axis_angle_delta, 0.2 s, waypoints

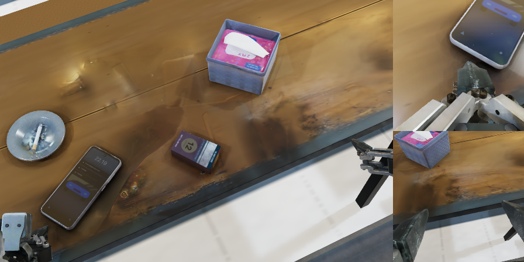R 548 -275 166, 74 27 -61, 34 -94 0, 85. L 427 325 20, 68 1 -73, 1 -100 0, 0. Camera 131 -10 868, 52 5 -85, 3 -100 -5

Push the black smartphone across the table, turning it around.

right position: 0.0 0.0 0.0; gripper: 8.6
left position: 0.0 0.0 -0.4; rotation: 0.64 0.25 -0.72 0.2
